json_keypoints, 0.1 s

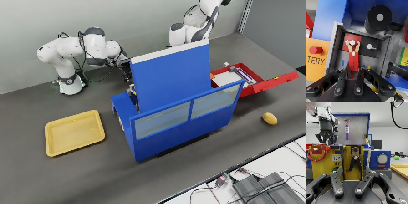R 259 -101 128, 100 1 2, 1 -100 1, 80. L 443 107 207, 11 3 -99, 26 -97 0, 31. Camera 1335 -459 1077, -64 29 -71, 41 91 0
{"right": {"points": [139.3, -102.0, 125.2, 258.7, -50.8, 127.1, 259.8, -150.3, 128.2]}, "left": {"points": [429.3, 103.8, 325.7, 449.1, 82.4, 206.6, 436.1, 131.4, 206.4]}}

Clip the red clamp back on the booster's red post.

{"right": {"points": [110.8, -112.3, 153.2, 229.3, -58.9, 150.5, 232.1, -158.7, 148.7]}, "left": {"points": [419.1, 103.0, 326.7, 435.5, 96.6, 207.6, 430.0, 116.0, 207.5]}}
